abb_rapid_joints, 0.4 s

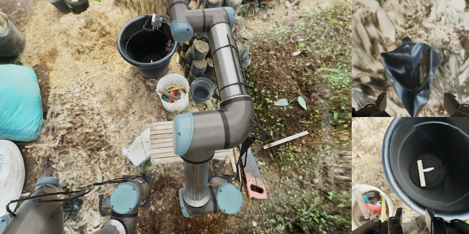R joints 97 -56 55 -94 -82 104, 721 49 350, 5 15 -99, 99 -11 4, 40. L joints 175 -79 134 -145 -90 -9, -92 638 78, 0 0 -100, -100 -6 0, 88. Camera 117 2 1096, 29 1 -96, 1 -100 0
T_ROB_R: MoveAbsJ [97.3,-55.7,55.4,-93.8,-81.6,104.0], vmax, fine, tool0;
T_ROB_R: g_MoveTo 40.1;
T_ROB_L: MoveAbsJ [174.5,-78.7,133.9,-145.3,-90.2,-9.0], vmax, fine, tool0;
T_ROB_L: g_MoveTo 87.6;

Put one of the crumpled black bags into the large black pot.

T_ROB_R: MoveAbsJ [87.0,-64.4,67.4,-79.2,-81.0,111.1], vmax, fine, tool0;
T_ROB_R: g_MoveTo 30.7;
T_ROB_L: MoveAbsJ [174.8,-70.6,135.7,-155.1,-90.2,-8.9], vmax, fine, tool0;
T_ROB_L: g_MoveTo 83.2;
